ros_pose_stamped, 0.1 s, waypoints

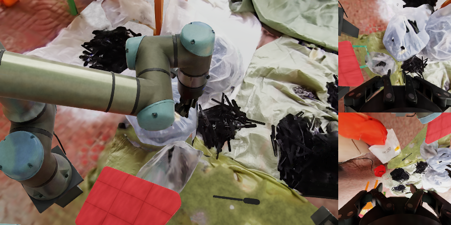R 369 -342 593, 47 0 -88, 1 100 0, 87. L 453 113 338, 0 0 -100, 98 21 0, 37. Camera 119 -177 1101, 32 37 -87, 75 -66 0
right_pose: {position: {x: 0.3686, y: -0.3417, z: 0.5926}, orientation: {x: 0.006, y: 0.970, z: 0.000, w: 0.243}}
right_gripper: {position: 0.0872}
left_pose: {position: {x: 0.4530, y: 0.1132, z: 0.3379}, orientation: {x: 0.630, y: 0.777, z: 0.001, w: 0.001}}
left_gripper: {position: 0.0372}

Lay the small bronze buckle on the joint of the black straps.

left_pose: {position: {x: 0.4403, y: 0.1817, z: 0.3817}, orientation: {x: 0.669, y: 0.743, z: 0.000, w: 0.000}}
left_gripper: {position: 0.0365}
